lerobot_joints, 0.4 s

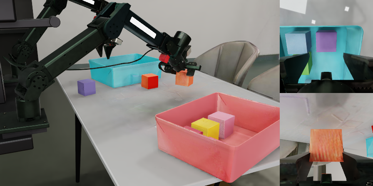R joints 16 151 122 -9 -16 -14, 639 -33 107, 64 48 -61, -59 81 2, 49. L joints 20 132 114 -71 -1 7, 423 404 129, -1 -1 -100, -20 98 -1, 74. Camera -32 -1060 415, 39 87 -31, 91 -41 0
{"right_j1.pos": 15.9, "right_j2.pos": 151.3, "right_j3.pos": 121.7, "right_j4.pos": -9.1, "right_j5.pos": -16.2, "right_j6.pos": -13.8, "right_grip.pos": 51, "left_j1.pos": 20.2, "left_j2.pos": 131.9, "left_j3.pos": 114.0, "left_j4.pos": -71.2, "left_j5.pos": -1.0, "left_j6.pos": 7.1, "left_grip.pos": 76}

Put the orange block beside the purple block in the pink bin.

{"right_j1.pos": 14.2, "right_j2.pos": 139.2, "right_j3.pos": 106.0, "right_j4.pos": -3.6, "right_j5.pos": -5.5, "right_j6.pos": -4.8, "right_grip.pos": 8, "left_j1.pos": 20.1, "left_j2.pos": 131.3, "left_j3.pos": 118.7, "left_j4.pos": -77.0, "left_j5.pos": -1.0, "left_j6.pos": 6.8, "left_grip.pos": 76}
